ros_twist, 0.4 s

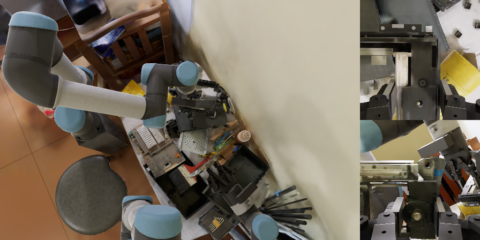R 402 -138 248, -16 99 0, 85 14 -50, 28. L 451 168 132, -3 1 -100, -81 59 3, 38. Camera 281 -114 1318, 9 17 -98, 89 -46 0

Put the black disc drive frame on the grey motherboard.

right_twist: {linear: {x: 0.000, y: 0.000, z: 0.000}, angular: {x: 0.00, y: 0.00, z: 0.00}}
right_gripper: {position: 0.000}
left_twist: {linear: {x: -0.001, y: 0.000, z: 0.000}, angular: {x: 0.00, y: 0.00, z: 0.00}}
left_gripper: {position: 0.000}
